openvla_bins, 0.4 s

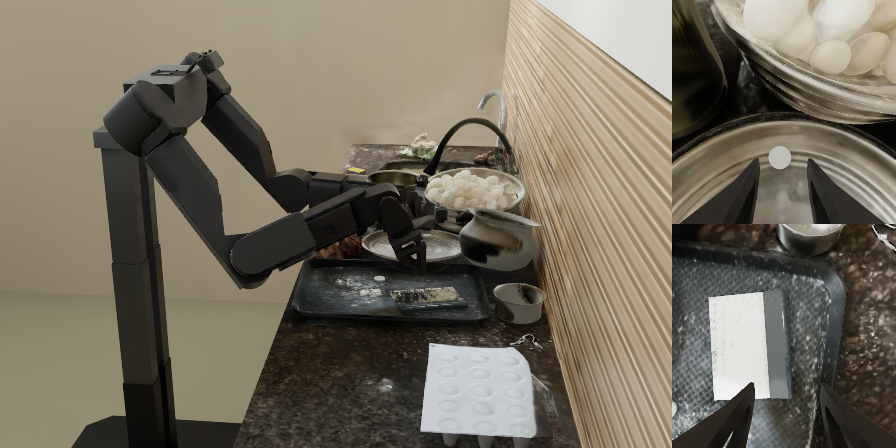R 180 90 1742, 43 83 35, 8 35 -93, 50. L 242 2 2176, 41 34 85, 88 11 -46, 37. Camera 796, 0 -94 -34

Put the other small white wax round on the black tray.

128 128 128 128 129 128 128 130 133 134 128 128 128 97
